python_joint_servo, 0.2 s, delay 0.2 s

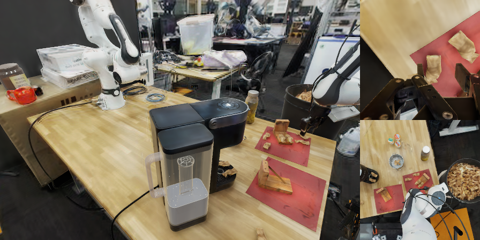R joints -37 32 2 -129 4 169 -23, 462 -323 44, 12 -6 -99, 30 95 -2, 49. Camera 264 598 542, 69 -52 -50, -61 -79 -2
arm.servo_j([-0.647, 0.565, 0.037, -2.247, 0.072, 2.953, -0.403])
arm.gripper.move(0.049)

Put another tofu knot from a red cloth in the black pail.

arm.servo_j([-0.646, 0.644, 0.039, -2.194, 0.073, 2.990, -0.403])
arm.gripper.move(0.048)
